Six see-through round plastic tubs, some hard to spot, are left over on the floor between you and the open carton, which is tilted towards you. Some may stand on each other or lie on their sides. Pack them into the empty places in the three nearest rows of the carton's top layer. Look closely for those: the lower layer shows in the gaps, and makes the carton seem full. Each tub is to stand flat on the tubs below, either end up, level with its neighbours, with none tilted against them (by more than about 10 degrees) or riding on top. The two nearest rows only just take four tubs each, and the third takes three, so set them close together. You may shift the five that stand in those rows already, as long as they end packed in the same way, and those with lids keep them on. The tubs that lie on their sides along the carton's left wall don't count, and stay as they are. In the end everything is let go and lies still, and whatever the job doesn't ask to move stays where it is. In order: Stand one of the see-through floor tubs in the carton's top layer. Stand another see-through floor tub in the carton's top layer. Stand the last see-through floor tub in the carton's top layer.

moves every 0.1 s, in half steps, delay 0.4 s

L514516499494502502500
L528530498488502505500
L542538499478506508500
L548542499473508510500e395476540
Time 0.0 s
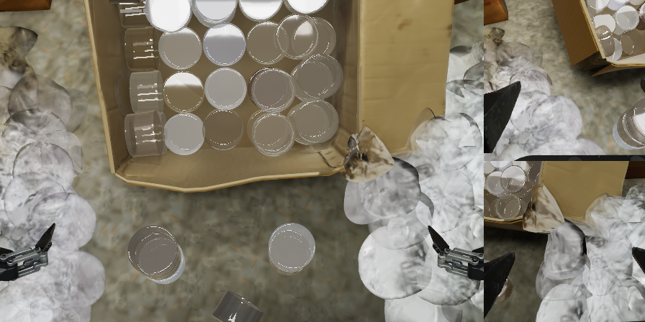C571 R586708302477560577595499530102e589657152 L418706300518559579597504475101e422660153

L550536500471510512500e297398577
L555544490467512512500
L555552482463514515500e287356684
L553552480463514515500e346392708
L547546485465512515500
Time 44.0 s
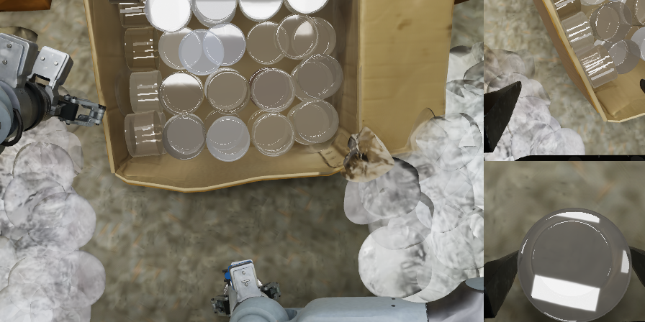C571 R502790279491596528597501526091e595688255 L433700346511588547593507464101e370596249

R503506492496500498490 L491494489
R504506494 L493496490
R503506492494500498490 L493498490498502498500
R503506492 L493496490e508468493
R505508492 L491496491e512454499
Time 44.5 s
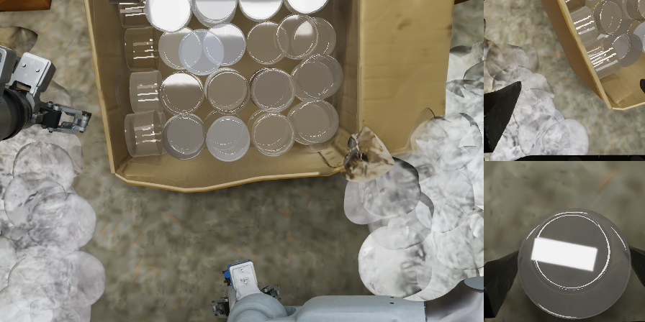C571 R502791278492597524597501526091e595688255 L430698342512587547593507464101e369595242

R505508490 L490498495
R503506490 L498502494
R503506492 Le504486504
R505508492 Le504488504
R503508492
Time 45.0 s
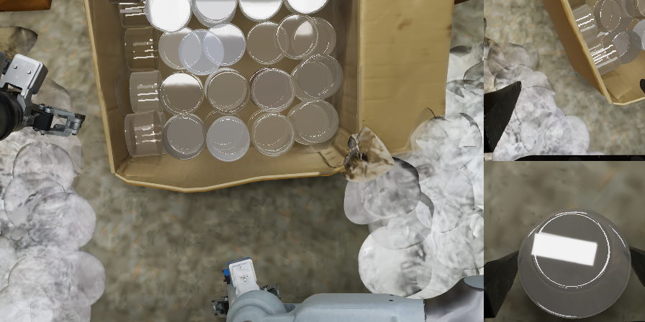C571 R502791278493597522597501526091e594688256 L428697341512588547593507463101e369591240

R503506490 L502502498
R505506492
R505506492
R503506492
R503506492
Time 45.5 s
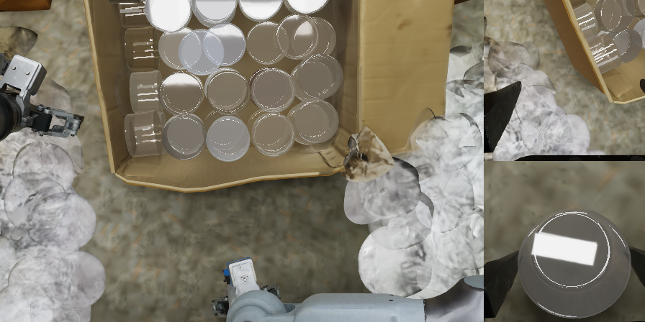C571 R502791277493597522597501526091e595688256 L428697340513588546593506463101e370589240

R503492492
R503478492
R502460500
R499448510
R499428520502498500490
R498412526
R495398542508494501490
R496390552512492501490e511484517
R496392560514490499490e508482526
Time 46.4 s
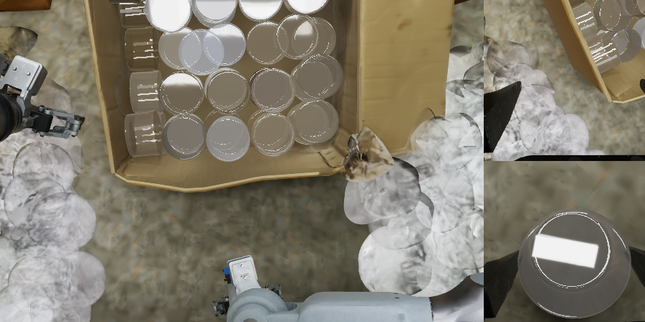C571 R503782277494598521596500526091e596686257 L428697340513588546593506463101e370589240

R495394567514488499490
R497400576516486499490
R498404582516488499490
R500410590518488497490e503412600
R501412600520486497490e504414586
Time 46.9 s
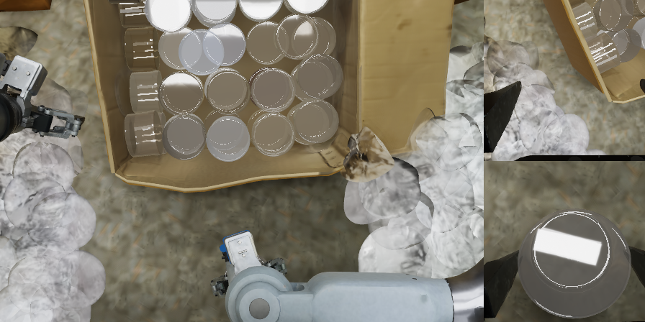C571 R503757289494596528594496534091e599680265 L428697340513588546593506463101e370589240

R501420600518486497490
R503426602518486497490
R503440592516490497490
R504454580512492497490e507432540
R503462572510492499490e507426540
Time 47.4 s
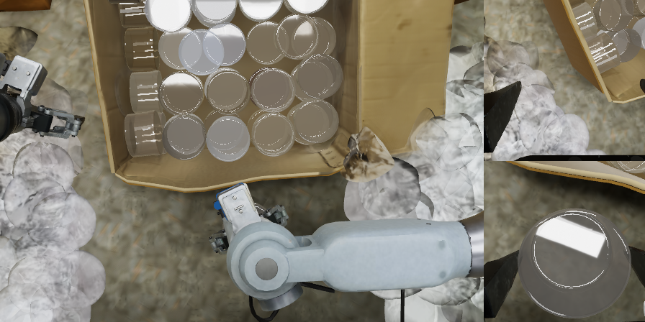C571 R502736309492592539589489544091e600664281 L428697340513588546593506463101e370589240

R508472556510496497490
R508478554510496497490
R502476560510492497490e502448524
R505470576510494497490e502434528
R508476556508496497490
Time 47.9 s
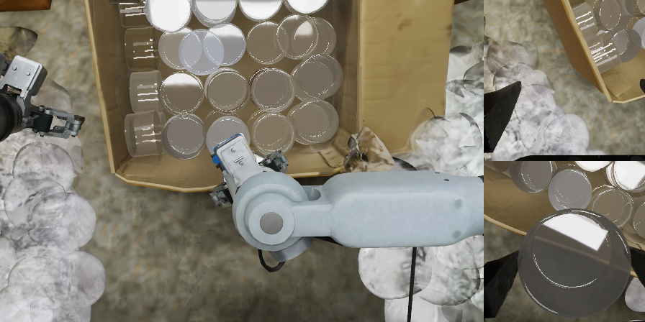C571 R502725328490588547585483550091e601650290 L428697340513588546593506463101e370589240

R506482554508496497490
R502484562510494497490e497454516
R506478580512494497490e495442520
R506482556508494497490
R506488556508496497490
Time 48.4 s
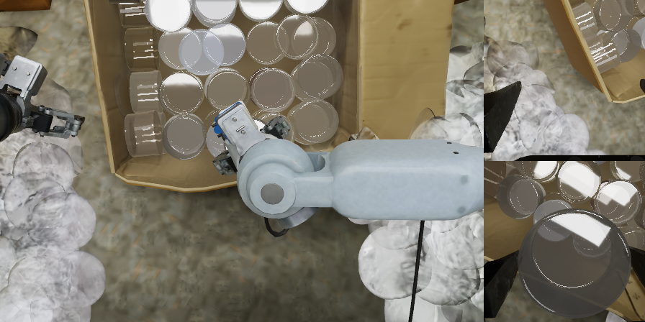C571 R502721340487585551581479555091e602640294 L428697340513588546593506463101e370589240

R503492564508494497490e491460515
R506488580510494497490e485450517
R506488558510496497490
R508496556508498497490
R500502562506494498490e479466516
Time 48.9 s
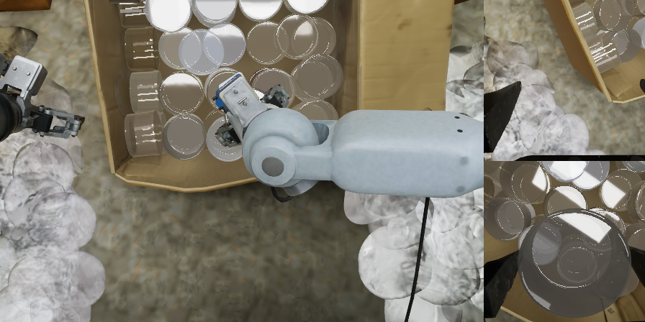C571 R501718355485582556578475558091e600632297 L428697340513588546593506463101e370589240

R506500582508496497490e475458518
R508494560508498497490
R508506554
R500518562502498500490e471486514
R503520572504498500490e465484517
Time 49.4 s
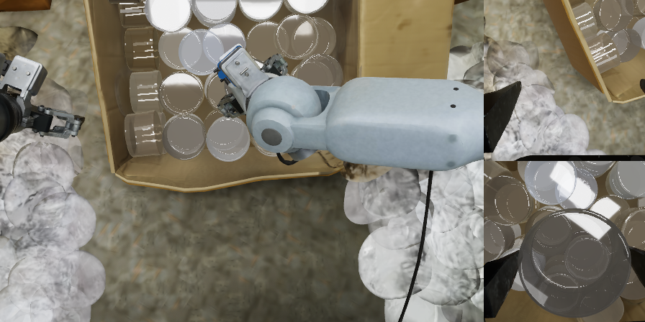C571 R501717370483578560574470560091e597624300 L428697340513588546593506463101e370589240

R508510554
R507514540
R500518532
R502522530e473496510
R502518526e473490510
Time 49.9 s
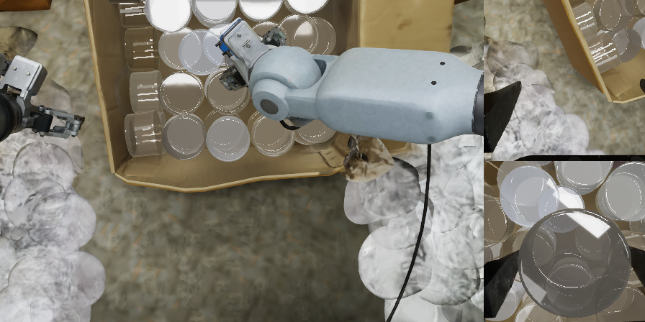C571 R502721384483577561573468561091e591620303 L428697340513588546593506463101e370589240

R503510520
R503508516
R501510512
R499510510
R499510508
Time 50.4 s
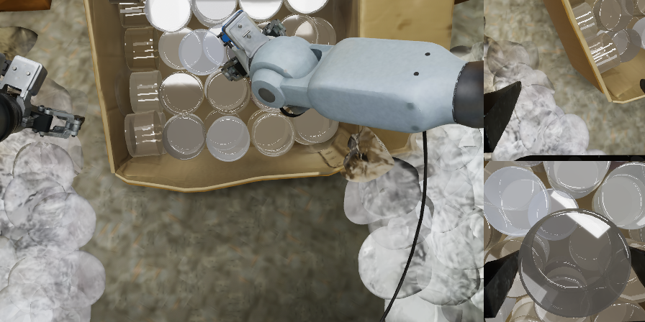C571 R502726390483577561573468561091e586620305 L428697340513588546593506463101e370589240

R499508508e486496505
R499510508e484494505
R501506510
R500500506
hold
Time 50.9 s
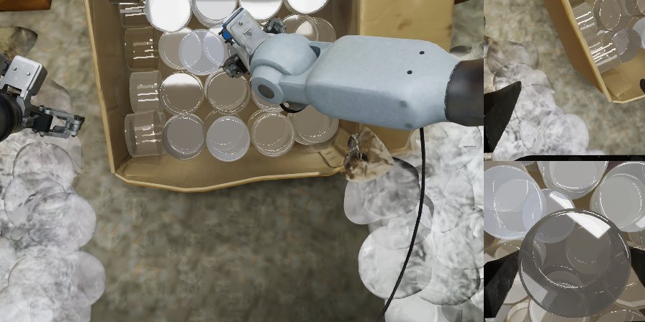C571 R502728392482577561573468561091e584621306 L428697340513588546593506463101e370589240

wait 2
R498500504
R497504508
R499512512
R499518514
R503520514
R501520512
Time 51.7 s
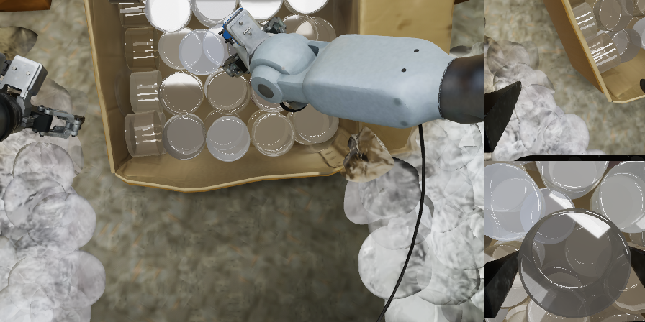C571 R502729393483577562573468560091e582621306 L428697340513588546593506463101e370589240

R501528516
R501536518
R503538520
R504538522
R503534520e486538497
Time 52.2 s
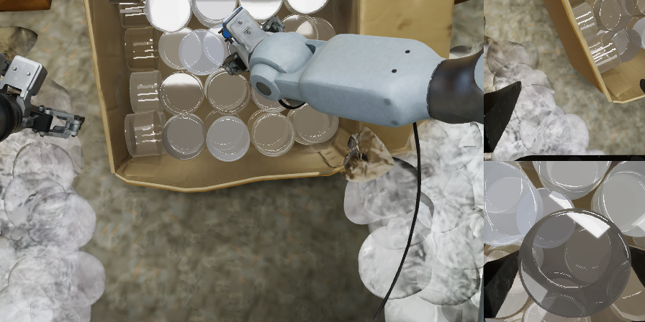C571 R502734396482577562573468561091e579624307 L428697340513588546593506463101e370589240

R503530518e490538497
R503524514
R501518512
R500508506502500498514
R500502504502500498512
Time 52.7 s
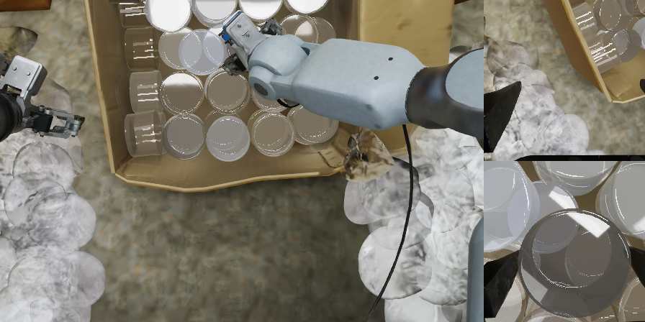C571 R502743401482577562573468561091e575630307 L428697340513588546593506463101e370589240

R500494498500500500510
R501490492e516502497
R503476486e526496494
R499468480
R497454464
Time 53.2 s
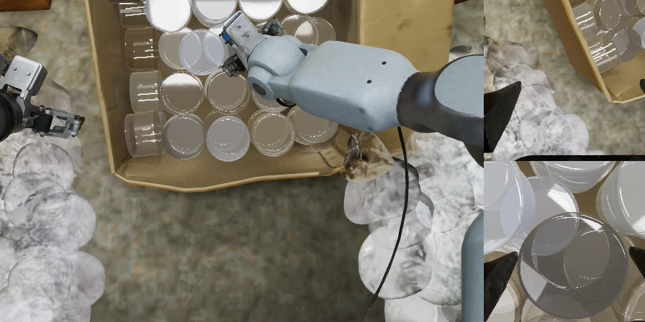C571 R502745402483577562573467560101e575633307 L428697340513588546593506463101e370589240

R499446452
R503444430
R504444412
R504454412
R500462422
